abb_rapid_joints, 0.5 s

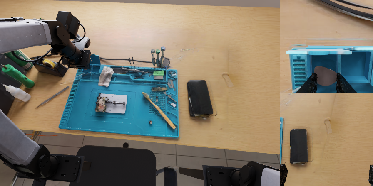R joints -14 77 99 -85 -7 -12, 270 -354 309, 47 1 -88, 0 -100 -2, 94. L joints -6 110 75 -41 -1 -4, 399 274 38, 23 -1 -97, -3 -100 0, 25. Camera 31 -9 557, 43 6 -90, 7 -100 -3
T_ROB_R: MoveAbsJ [-13.9,76.5,98.7,-85.0,-6.8,-12.1], vmax, fine, tool0;
T_ROB_R: g_MoveTo 94.0;
T_ROB_L: MoveAbsJ [-5.6,110.0,74.7,-41.0,-1.1,-4.3], vmax, fine, tool0;
T_ROB_L: g_MoveTo 24.7;

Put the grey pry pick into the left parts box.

T_ROB_L: MoveAbsJ [-5.3,113.4,76.1,-41.3,-1.3,-4.2], vmax, fine, tool0;
T_ROB_L: g_MoveTo 20.8;
